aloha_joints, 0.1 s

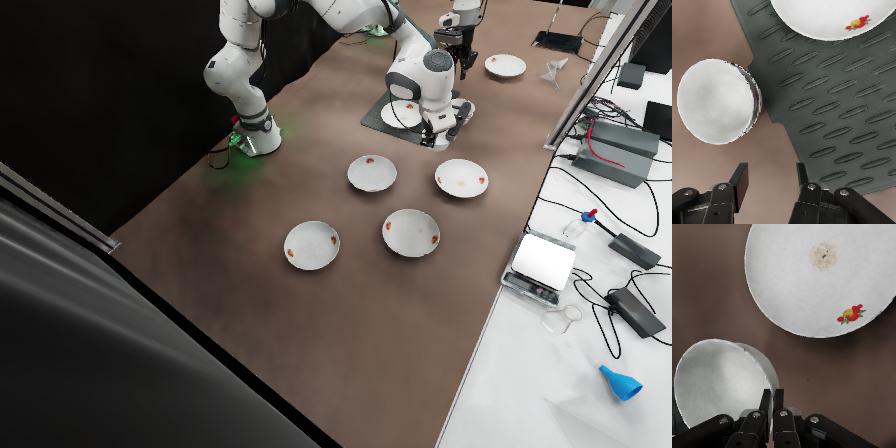R joints 10 29 6 -107 18 139 0, 628 -310 108, 2 28 -96, -1 -96 -28, 5. L joints -11 38 -34 -96 31 138 55, 566 61 142, 17 -12 -98, -90 39 -21, 43. Camera 850 -1139 860, -36 42 -83, 83 55 -8
[-0.197, 0.658, -0.597, -1.677, 0.546, 2.404, 0.957, 0.49, 0.174, 0.499, 0.104, -1.864, 0.318, 2.430, 0.006, 0.05]

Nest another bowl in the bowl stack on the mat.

[-0.106, 0.571, -0.643, -1.794, 0.441, 2.361, 0.966, 0.50, 0.218, 0.416, 0.091, -1.872, 0.294, 2.365, 0.127, 0.00]
